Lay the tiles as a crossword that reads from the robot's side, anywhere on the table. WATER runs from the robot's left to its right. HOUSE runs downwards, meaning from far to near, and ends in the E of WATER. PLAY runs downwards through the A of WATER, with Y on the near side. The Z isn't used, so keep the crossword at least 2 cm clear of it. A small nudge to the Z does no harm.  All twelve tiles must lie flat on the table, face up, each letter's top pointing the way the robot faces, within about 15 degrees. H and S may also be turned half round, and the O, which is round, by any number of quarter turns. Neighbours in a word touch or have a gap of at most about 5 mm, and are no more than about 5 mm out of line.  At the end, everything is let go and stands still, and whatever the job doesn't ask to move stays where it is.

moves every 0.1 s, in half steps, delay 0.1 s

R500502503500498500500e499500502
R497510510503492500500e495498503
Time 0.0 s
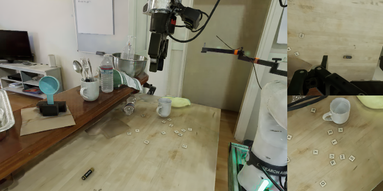C523 R514538385491598484470482406089e636474366

R492522522504480501500e488496505
R489538538509468502500e481494507
R486552554513456503500e472494511
R482564567516448503500e467492514
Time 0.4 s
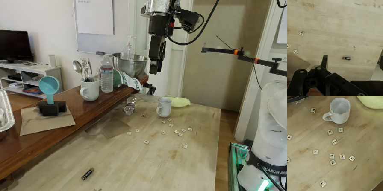C523 R513540387493598484479483404089e634474367

R483574575517440504500e461492514
R483578578519434503500e460492516
R487580579517430502500e459494514
R489580577517428502500e457494516
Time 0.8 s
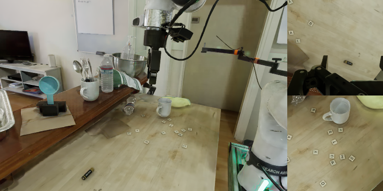C523 R511551396495599490508490401089e629473369

R491576574516428500500e460494516
R495572570514430499500e461496514
R498566564514436499500e465498513
R497556556511444499500e471498512
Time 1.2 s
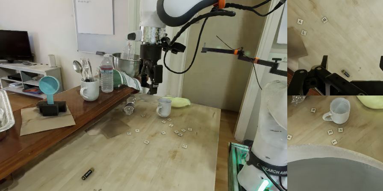C523 R510562405499600495541496409089e623472372

R499544547511454499500e478498510
R500528534508468499500e486500507
R500514524507480501500e495500503
R498506517504488501500
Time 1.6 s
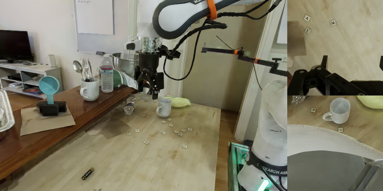C523 R510569410501600498559498419089e619471373

R500500516503492503500
R500500516503494503500
R500500513503496503500
R500500513503496503500
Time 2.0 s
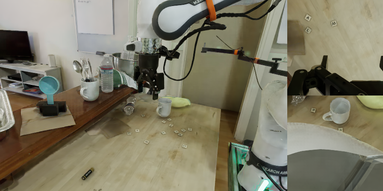C523 R510569410501600498561498421089e618471373

R499500510
R501500508
R502500504
hold
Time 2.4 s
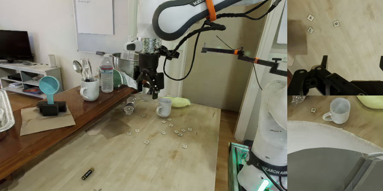C523 R510569412501600499562499422089e618471374

hold
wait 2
R499512502e497500500
R492546512502494501500e478500507
R486594522500486500500e450500518
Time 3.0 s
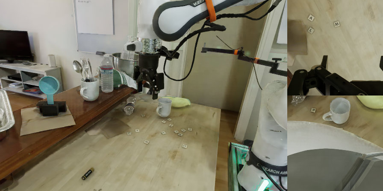C523 R509570412500600500563500422089e618471374

R486648535501478498500e419504530
R490692542500474497500e388510544
R502718541498470496500e372518554
R514720536498470496500e368526558
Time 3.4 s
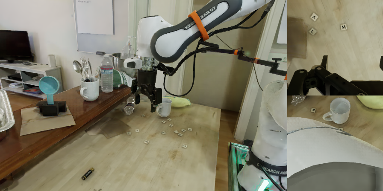C523 R508589416499600501571502429089e610472377

R525702529498472496500e378532556
R527664521500476497500e400532549
R521614513500482497500e429526537
R509562508498490499500e459516523
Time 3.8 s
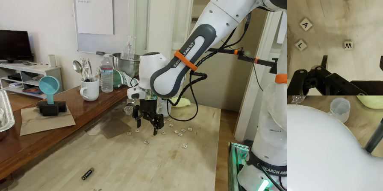C523 R513618420500600500580500440089e594475384

R499524502
R493504499
R491496498
R493498499
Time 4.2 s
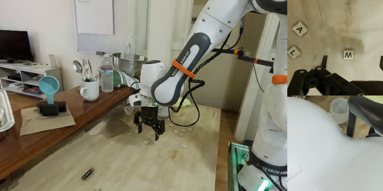C523 R514624421501600500582500443089e590477386

R493498499
R494498500
R494498500
R496498499
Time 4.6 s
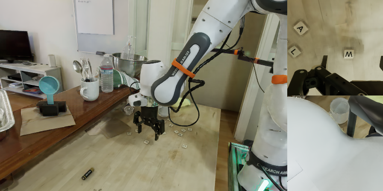C523 R514624421500600500582500443089e590477387

hold
hold
hold
hold
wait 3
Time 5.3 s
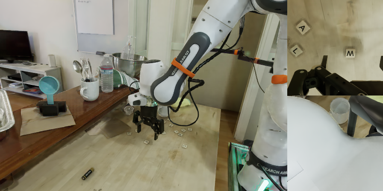C523 R513623421500600500582500443089e590477387

R498506499500500500460
R494512500500498500460
R493514502500498500460
R493518502500498500460
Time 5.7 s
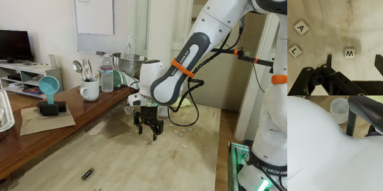C523 R513624421500600500582500443071e589477387

R493520502500498500466
R495520503502498501476
R492516503502498501486
R492512503
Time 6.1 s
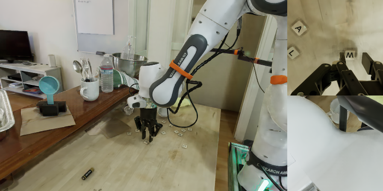C523 R513626421502600499582498443034e588478388

R490506505
R492504503
R492504503
R493504505
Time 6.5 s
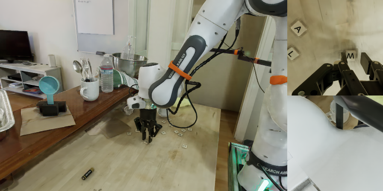C523 R513627421502600499582498443031e587479388

R495504503
R496504502
hold
hold
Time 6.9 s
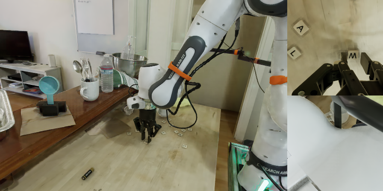C523 R512627421501600499582499443031e586479388

hold
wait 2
R503498503
R503498503
R503498503
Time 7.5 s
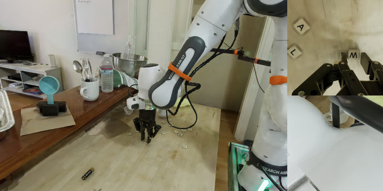C523 R512627421500600500582499443032e586479388

R503498503
R503504503
R503510503
R506512502
R507514501
R506512500
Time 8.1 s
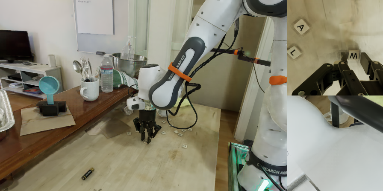C523 R512628421500600500583500444032e586479388

R504508501
R504504501
R502504501
R502504501
R502502501
hold
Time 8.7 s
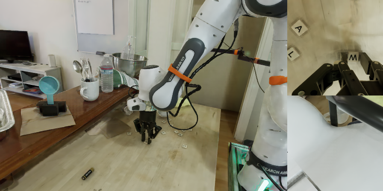C523 R513629421500600500583499444032e585479389

hold
hold
R501500498500500500469
R501502498500500500469
R500502500500500500472
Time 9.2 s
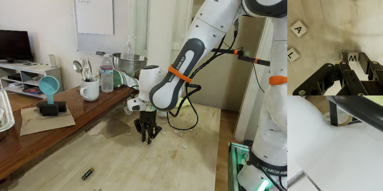C523 R513629421501600500583499444023e585479389

R500500500500500500482
R500500500500500500483
R500500500500500500483
R500480500
R500458500
R507450495500516500490
R516446490500532500490
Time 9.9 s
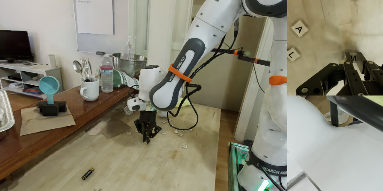C523 R512628421500600500582500443017e586479388

R533456481498546499490
R546468474497552497490
R553478469497556497490
R554482468497558497490
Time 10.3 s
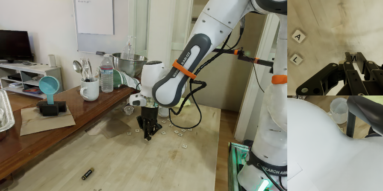C523 R514624421499600501570501428017e590477386

R551482468497558497490
R547482469498558499490
R542482473498558499490
R541482474500558500490
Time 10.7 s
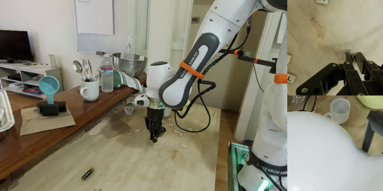C523 R521624417500600500548500412017e594475384

R536482476499558502490
R535484478499558502490
R534484479500558503490
R531484479500558503490
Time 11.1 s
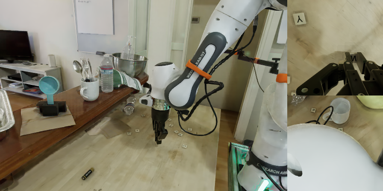C523 R526624414501600500522500402017e598474383

R528488479500558503490
R527490481500558503490
R524494481500558503490
R524494481499558502490
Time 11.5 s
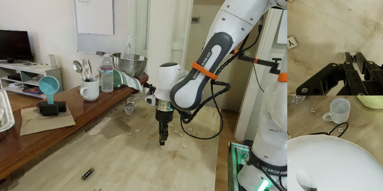C523 R530624412501600500495500400017e601473381

R523494483499558502490
R520494483499558502490
R513498488500544503490
R508502491500528503490
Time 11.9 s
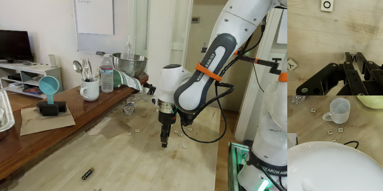C523 R533625411501600500469500405017e602473381

R505506494499516502490
R504508495499510502490
R503506497500508500490
R500504497498508499490
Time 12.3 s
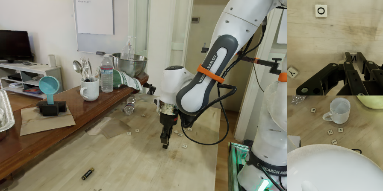C523 R533626410500600500463500407017e602473381

R500502497498506499490
hold
hold
hold
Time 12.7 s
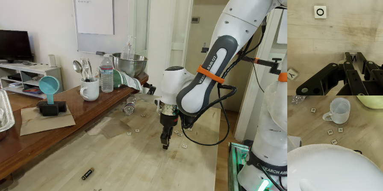C523 R534626410500600500462500408017e601473381

R498506499
R500512497
R500512497
R500512497
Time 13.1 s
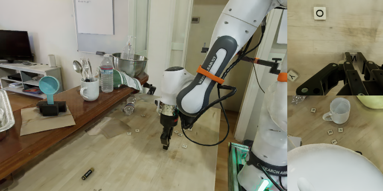C523 R534627410500600500461500408017e601473381

R500510497
R498506499
R498504499
hold
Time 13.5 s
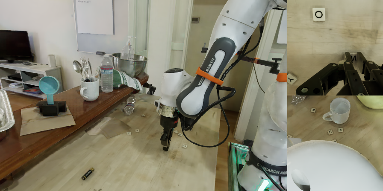C523 R534628410501600500461500408017e600474382

hold
hold
R498500499499502502514
R498500499499500502514
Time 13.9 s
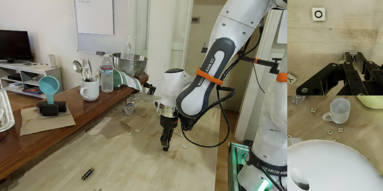C523 R534629410500600500460500408017e599474382

R500500500500500500514
R501500498500498500506
R503480500
R502462501
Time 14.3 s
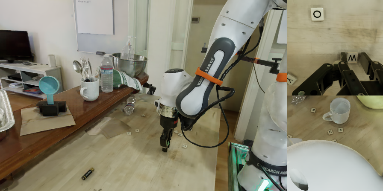C523 R534629409500600500459500409032e600474382

R486454517500514500500
R471450533500530500500
R456458552500540497500
R444470562498546496500
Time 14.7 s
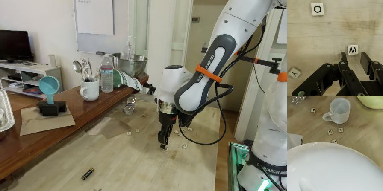C523 R531625412498600501453500412032e601473381

R450484555498538496500
R445496558497540495500
R442504561495544493500
R454506550497536492500
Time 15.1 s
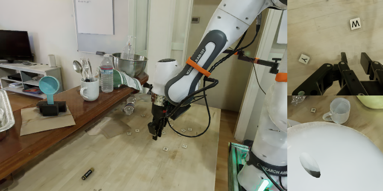C523 R523621420497600501436499423032e598474383

R452504556497538492500
R449504559497542492500
R447502565497550495500
R444502568497554495500
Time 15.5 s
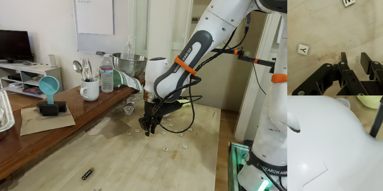C523 R515622427497600501422498437032e592477388

R448504563497554495500
R452504559497554492500
R457508553497554492500
R462510544497552492500
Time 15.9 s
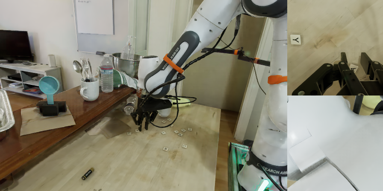C523 R508622436497600501408497460032e586480392

R473510532498540493500
R478510526498538493500
R483508520498534493500
R484506518497534495500
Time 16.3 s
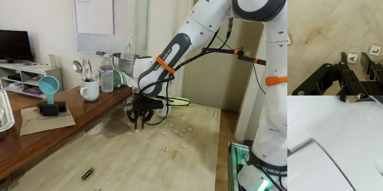C523 R503623441497600501402497480032e581482394

R490504515498526493500
R497508510498516493500
R500512506498510493500
R502514504498506493500
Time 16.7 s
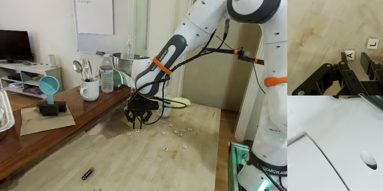C523 R501625443497600501400497491032e579484396

R502514504498504493500
R502508504500502494500
R499504504
R499500504
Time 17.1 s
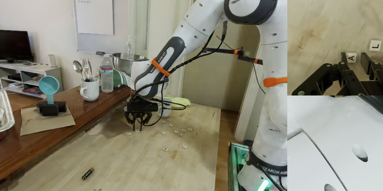C523 R501627443498600500400498492032e578485396

R500498506
R500498506
R500498506
R500498503
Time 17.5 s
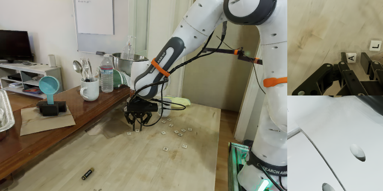C523 R501627443498600500400498492032e577485396

hold
hold
hold
hold
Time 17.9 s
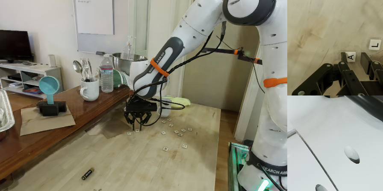C523 R501627443500600501400500493032e577485396

hold
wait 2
R500506500
R500512500
R500512500
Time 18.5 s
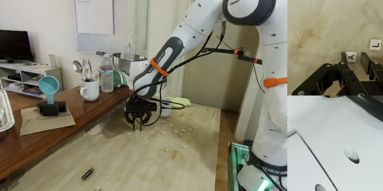C523 R501627443500600500400500493032e577486396

R500512500
R500510500
R497506500
R496504502
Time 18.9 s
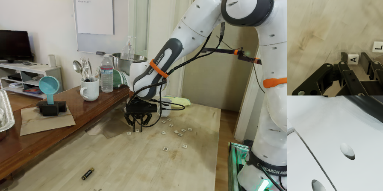C523 R502629443501600500400501493032e576486396

R496502502
R496502502
R496502502
R496502502
R496502502
hold
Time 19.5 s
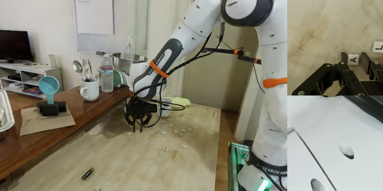C523 R502629443501600500400501493032e576486396

hold
hold
hold
hold
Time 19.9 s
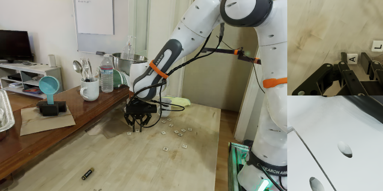C523 R501629443500600501400500493032e575486396

hold
R503500497500500500469
R503500497500500500469
R501500498499500502472
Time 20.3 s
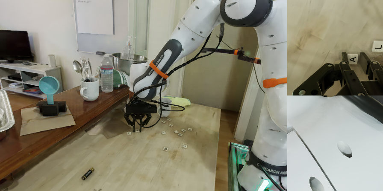C523 R501629443500600501400500493023e576486396

R503498497498500499482
R503498497498500499483
R503498497498500499483
R503476497
R503456497
R508448494498482499490
R515446489498466499490
